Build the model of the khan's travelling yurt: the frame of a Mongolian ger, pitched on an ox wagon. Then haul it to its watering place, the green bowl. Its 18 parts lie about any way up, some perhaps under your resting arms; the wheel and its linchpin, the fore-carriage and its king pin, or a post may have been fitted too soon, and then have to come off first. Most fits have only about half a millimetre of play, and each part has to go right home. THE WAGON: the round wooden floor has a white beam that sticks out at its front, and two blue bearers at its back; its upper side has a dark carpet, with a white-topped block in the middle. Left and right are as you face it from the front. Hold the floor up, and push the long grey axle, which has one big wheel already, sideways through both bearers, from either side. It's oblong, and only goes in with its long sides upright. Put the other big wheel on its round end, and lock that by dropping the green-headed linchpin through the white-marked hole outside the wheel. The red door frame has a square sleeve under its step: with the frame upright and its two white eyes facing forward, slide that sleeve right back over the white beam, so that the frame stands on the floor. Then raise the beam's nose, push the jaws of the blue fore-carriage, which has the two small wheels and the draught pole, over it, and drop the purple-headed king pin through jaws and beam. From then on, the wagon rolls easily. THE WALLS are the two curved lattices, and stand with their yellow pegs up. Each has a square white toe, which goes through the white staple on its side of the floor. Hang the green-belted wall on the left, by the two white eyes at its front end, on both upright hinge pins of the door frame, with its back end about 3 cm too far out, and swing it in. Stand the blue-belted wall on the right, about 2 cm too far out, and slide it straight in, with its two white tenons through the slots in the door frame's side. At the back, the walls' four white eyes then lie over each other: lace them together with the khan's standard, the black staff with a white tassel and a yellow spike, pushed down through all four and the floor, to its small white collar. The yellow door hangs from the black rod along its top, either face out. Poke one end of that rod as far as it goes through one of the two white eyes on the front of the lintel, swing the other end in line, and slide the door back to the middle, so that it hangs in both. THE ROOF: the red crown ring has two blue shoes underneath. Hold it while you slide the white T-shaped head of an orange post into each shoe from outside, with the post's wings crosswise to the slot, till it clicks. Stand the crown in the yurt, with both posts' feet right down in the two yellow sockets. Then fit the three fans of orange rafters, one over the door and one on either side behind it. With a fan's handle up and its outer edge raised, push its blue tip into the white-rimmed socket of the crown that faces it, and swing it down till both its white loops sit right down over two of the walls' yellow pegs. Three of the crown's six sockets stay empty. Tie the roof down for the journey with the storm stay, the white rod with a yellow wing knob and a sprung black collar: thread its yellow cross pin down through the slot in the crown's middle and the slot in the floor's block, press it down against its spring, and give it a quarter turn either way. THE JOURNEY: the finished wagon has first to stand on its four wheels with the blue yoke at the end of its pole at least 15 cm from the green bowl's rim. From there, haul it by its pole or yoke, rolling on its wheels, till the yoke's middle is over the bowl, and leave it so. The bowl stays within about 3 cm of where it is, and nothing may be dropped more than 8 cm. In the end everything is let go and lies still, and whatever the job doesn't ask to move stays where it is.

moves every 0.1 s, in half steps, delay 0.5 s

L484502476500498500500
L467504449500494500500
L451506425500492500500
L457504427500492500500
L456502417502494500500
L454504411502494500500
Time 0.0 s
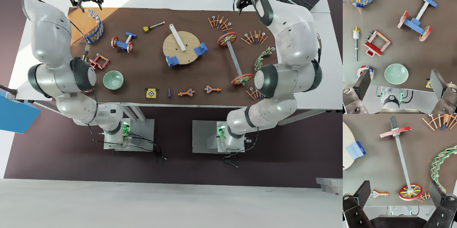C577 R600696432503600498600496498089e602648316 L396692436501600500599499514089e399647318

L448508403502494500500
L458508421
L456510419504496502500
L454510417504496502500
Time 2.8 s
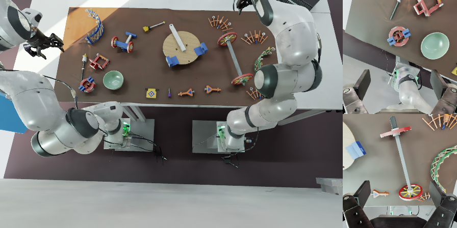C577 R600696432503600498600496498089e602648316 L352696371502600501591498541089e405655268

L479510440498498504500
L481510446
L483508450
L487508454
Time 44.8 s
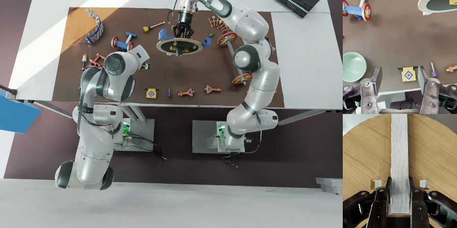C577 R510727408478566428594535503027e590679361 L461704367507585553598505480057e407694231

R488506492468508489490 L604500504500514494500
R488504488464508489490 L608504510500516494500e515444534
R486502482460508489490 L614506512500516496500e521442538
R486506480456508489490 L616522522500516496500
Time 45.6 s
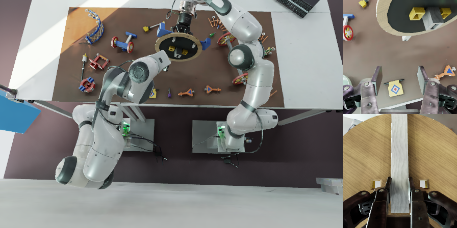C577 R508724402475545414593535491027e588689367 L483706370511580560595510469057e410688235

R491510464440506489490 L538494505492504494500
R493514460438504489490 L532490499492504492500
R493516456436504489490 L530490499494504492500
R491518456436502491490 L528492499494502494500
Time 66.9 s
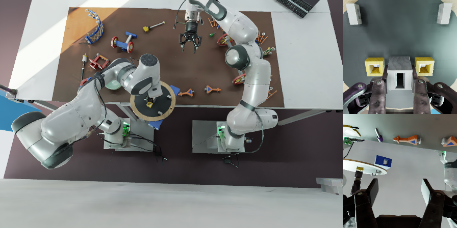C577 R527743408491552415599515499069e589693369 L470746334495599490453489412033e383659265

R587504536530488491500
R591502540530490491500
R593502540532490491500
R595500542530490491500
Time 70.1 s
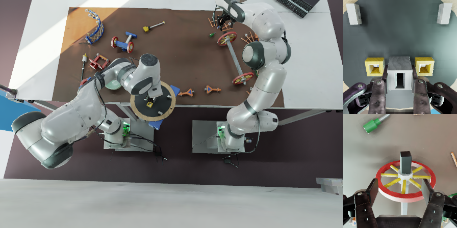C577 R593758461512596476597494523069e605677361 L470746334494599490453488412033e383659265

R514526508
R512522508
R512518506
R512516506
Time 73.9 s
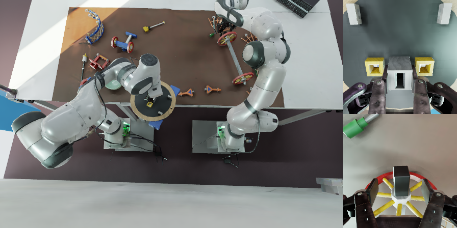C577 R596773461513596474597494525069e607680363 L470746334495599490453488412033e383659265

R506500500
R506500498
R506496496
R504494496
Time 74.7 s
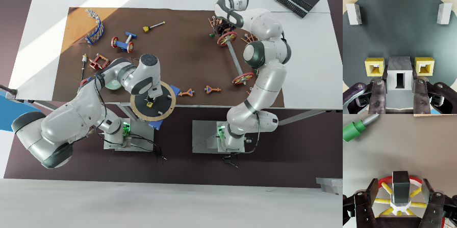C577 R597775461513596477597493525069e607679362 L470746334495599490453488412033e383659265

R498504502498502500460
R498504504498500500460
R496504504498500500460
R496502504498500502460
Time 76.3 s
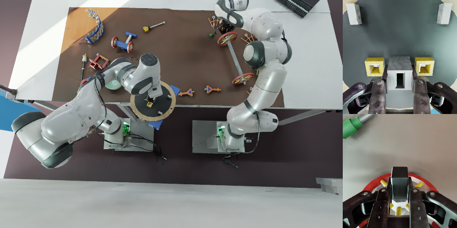C577 R597774460514596476597492524023e607679362 L470746334495599490453488412033e383659265

hold
hold
hold
hold
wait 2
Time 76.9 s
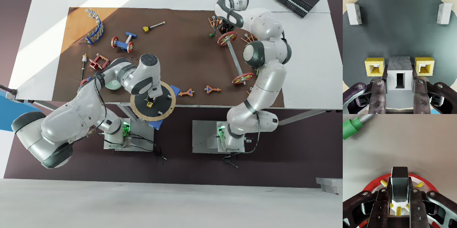C577 R597774460513596476597493524023e607679362 L470746334495599490453488412033e383659265

hold
R500476504510500502490
R500452504518502502490
R504426500524502504490
R510404482524502502490
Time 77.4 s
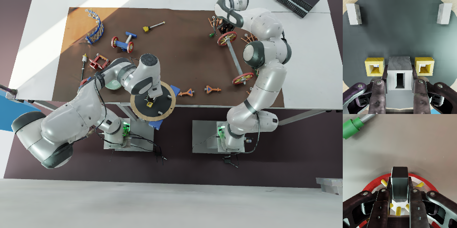C577 R597774460513596476597493524023e607679362 L470746334495599490453488412033e383659265

R515390468526502503490
R515388458526500503490
R515392450526500503490
R515398444524500500490
R515402442526500501490
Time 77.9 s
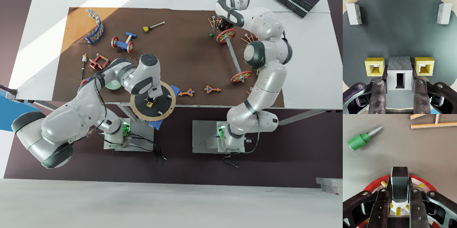C577 R595767467509599488597494522023e607675358 L470746334495599490453488412033e383659265

R513406440526500501490
R513408438528498503490
R515410434528500501490
R517412430528500501490
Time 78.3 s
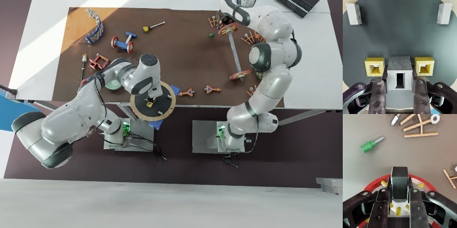C577 R596754467505600501598495521023e608666350 L470746334495599490453488412033e383659265

R517414428528500501490
R516418424530500501490
R518420422532500501490
R520424418532502501490
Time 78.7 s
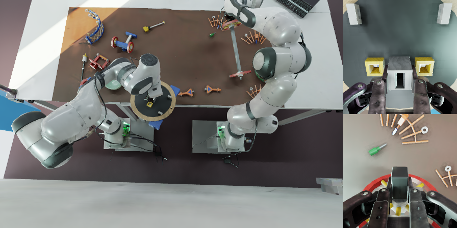C577 R596739466501598518598495520023e606656336 L470746334495599490453488412033e383659265

R524428414532502501490
R526430410534504501490
R528432411534504501490
R522456420524504498490
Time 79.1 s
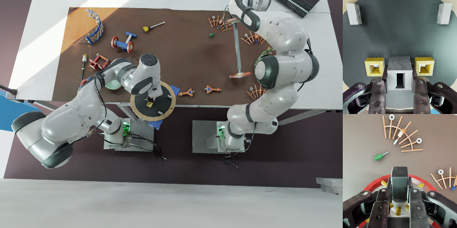C577 R597727463497595532598496520023e604650323 L470746334495599490453488412033e383659265

R515480432514502496490
R505498446504502494490
R501508458
R503512464
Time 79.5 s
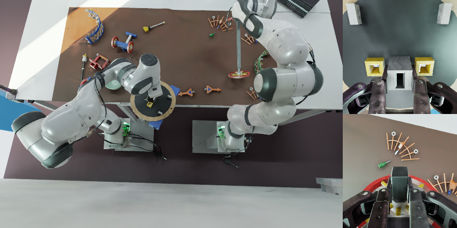C577 R599714457493586550598497519023e599646308 L470746334495599490453488412033e383659265

R503512466
R503512466
R503512470
R502510478
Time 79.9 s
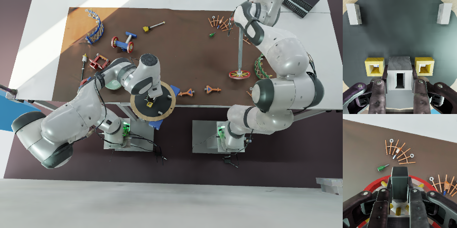C577 R600711454494584554598496518023e597646301 L470746334495599490453488412033e383659265

R502508488
R502506496
R500504502
R500502506
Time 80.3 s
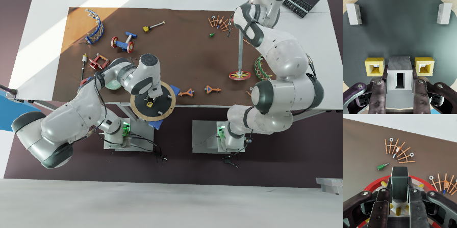C577 R600712451495584554598495518023e596646299 L470746334495599490453488412033e383659265

R500502506
R500502506
R500502506
R500502506
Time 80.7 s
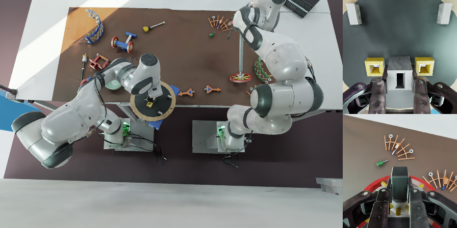C577 R600713449496584554598494517023e595646296 L470746334494599490453488412033e383659265

R500502506
R500502506
R500502506
R502486494506500502490
R504472480512500504490
R507456466520500504490
R507444452526500507490
R507434440530500507490
R505432430532502507490
R505434426534502507490
R508438424534502507490
R508442422534502509490
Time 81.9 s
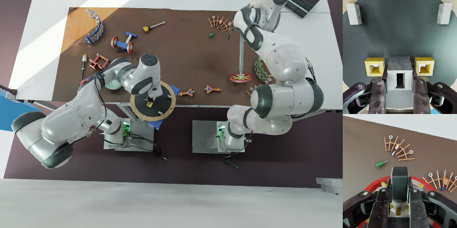C577 R602710447494581558598495518023e595646292 L470746334494599490453488412033e383659265

R510446422534502509490
R510448422534502509490
R510450420534502509490
R510454420532500509490
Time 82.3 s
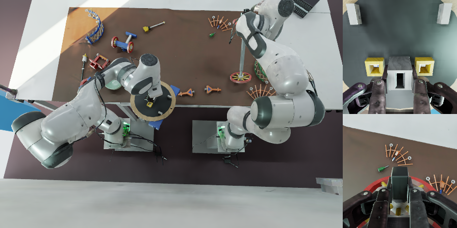C577 R603704441493574567598494517023e594647282 L470746334494599490453488412033e383659265

R510458420532500509490
R508462424530500509490
R507466428530500509490
R505470434528500509490
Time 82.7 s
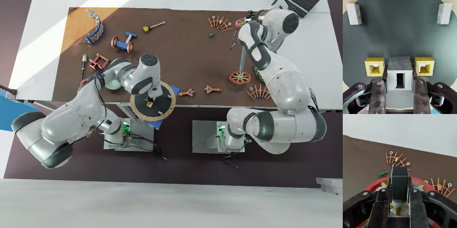C577 R605698431491563577599495516023e596651268 L470746334494599490453488412033e383659265

R505472438526500509490
R505472442522500508490
R505472448520502508490
R503470456518502508490
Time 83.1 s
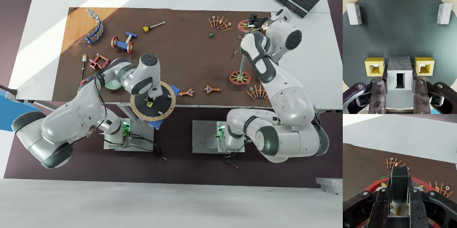C577 R606695423489554583599495516023e600655257 L470746334494599490453488412033e383659265

R503468466516500508490
R500464476514500506490
R500460484512500506490e499520474
R500452488510500506490e490516480
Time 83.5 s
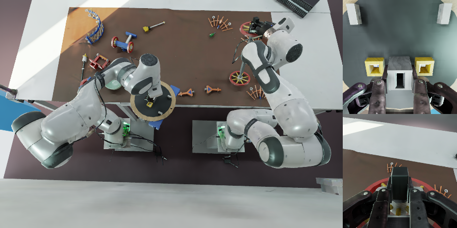C577 R607694418489549587599495516023e603659251 L470746334494599490453488412033e383659265

R498444492510500504490
R496432496508500504490
R496424498508500504490
R498418500506502504490
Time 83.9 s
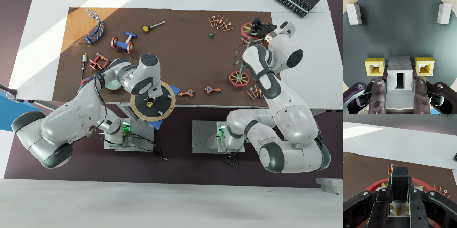C577 R607692416488546588599496515023e603661247 L470746334495599490453488412033e383659265

R500418502506502504490
R500434500506504506490
R500452498504504506490
R500468498504504506490
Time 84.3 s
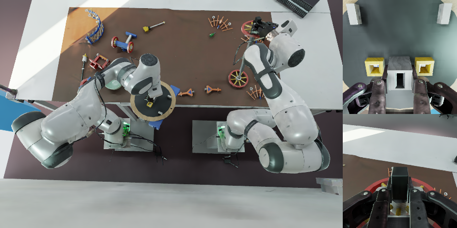C577 R607688416487545589599496516023e603662247 L470746334495599490453488412033e383659265

R500474496504504506490
R500476496504504506490
R500476496504504506490
R500478496504504506490
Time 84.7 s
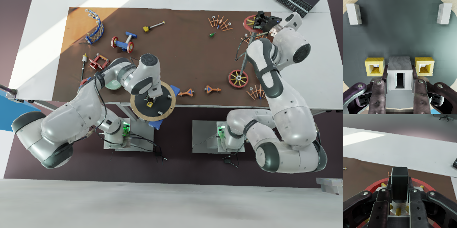C577 R607681417487544589598495517023e600662247 L470746334495599490453488412033e383659265

R500482496502502506490
R500490496
R500496494
R500498494
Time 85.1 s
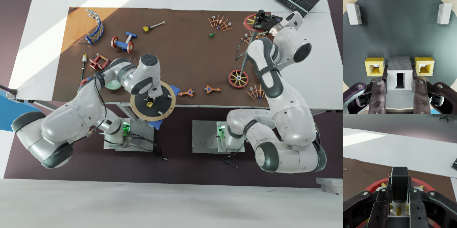C577 R607680417488543589599496516023e600662247 L470746334495599490453488412033e383659265

R498500494
R500502496
hold
R502504498
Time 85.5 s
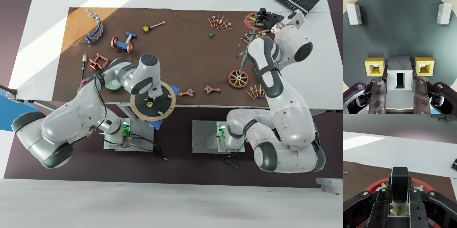C577 R607678417488542590599497515023e599662247 L470746334495599490453488412033e383659265

R502504500
R502504500
R502504500
R502504500
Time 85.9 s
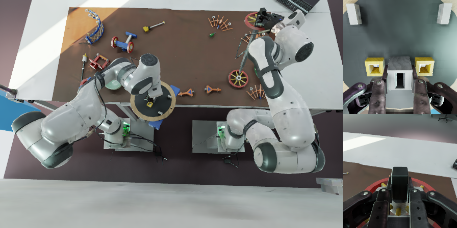C577 R606677417487542590599498515023e599662247 L470746334495599490453488412033e383659265

R502504500
R488530510490506500490
R474554519478510502490
R467562525474512503490
R463572535468516501490
R463576545464518501490
R467566549466516501490
R467564555466516501490
R465566559466516503490
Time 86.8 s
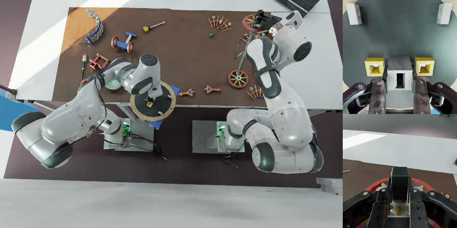C577 R602684417488549586599502513023e593661248 L470746334495599490453488412033e383659265

R467558557468514503490
R463562559466514503490
R459564559464514503490
R463558555468512503490
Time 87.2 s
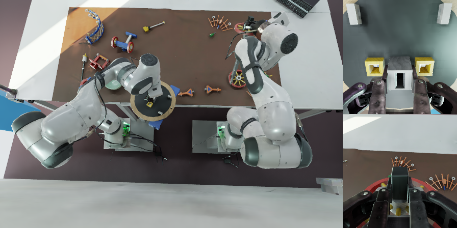C577 R597694419493561579600504505023e585660253 L470746334495599490453488412033e383659265

R459562559468512503490
R457566559466512503490
R461558555468512503490
R457562559468512505490
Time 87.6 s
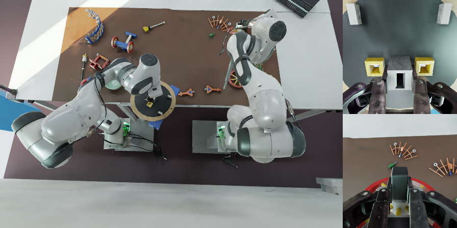C577 R592705423497574567600507497023e580656263 L470746334495599490453488412033e383659265

R455564561466512505490
R457558557470510505490
R453562561468512507490
R451564561466512507490
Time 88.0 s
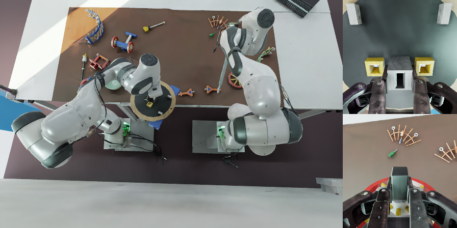C577 R586715427500584554599508489023e578653274 L470746334495599490453488412033e383659265

R455558559470510507490
R451560563468510509490
R449562563468512511490
R451556561470510511490
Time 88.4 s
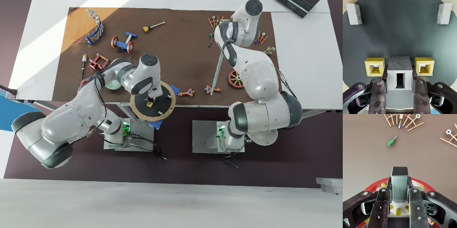C577 R581725430502592540598507480023e579650287 L470746334494599490453488412033e383659265

R445560565470512515490
R443564567468512517490
R445560563470512515490
R439568565468512517490
